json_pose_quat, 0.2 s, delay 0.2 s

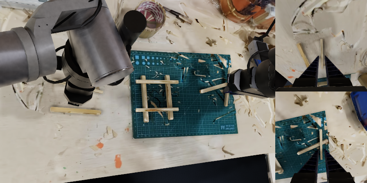R 311 -293 20, 12 -2 -99, -14 -99 0, 21. L 307 114 14, 0 0 -100, 98 -19 0, 21. Camera 142 212 703, 21 -32 -92, -3 -94 33
{"right": {"position": [0.311, -0.293, 0.020], "rotation": [0.006, 0.996, -0.069, 0.060], "gripper": 0.021}, "left": {"position": [0.307, 0.114, 0.014], "rotation": [0.001, -0.771, -0.636, 0.000], "gripper": 0.021}}

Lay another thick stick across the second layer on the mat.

{"right": {"position": [0.311, -0.292, 0.019], "rotation": [0.007, 0.996, -0.070, 0.059], "gripper": 0.000}, "left": {"position": [0.307, 0.113, 0.012], "rotation": [-0.001, -0.774, -0.633, 0.002], "gripper": 0.000}}
